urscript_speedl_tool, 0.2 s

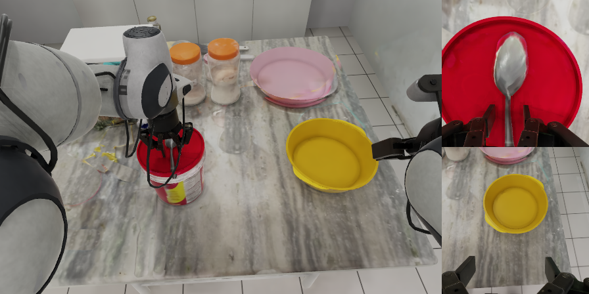R 327 466 348, 2 88 47, 100 -2 -2, 88. L -161 642 512, 1 100 -2, 99 0 15, 39. Camera 861, -3 78 63, 100 4 0

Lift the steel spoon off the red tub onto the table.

speedl(in_tool([0.000, 0.000, 0.000, 0.00, 0.00, 0.00]), a=5) # right
rq_move(0) # right
speedl(in_tool([0.001, -0.001, 0.002, 0.00, 0.01, -0.01]), a=5) # left
rq_move(255) # left
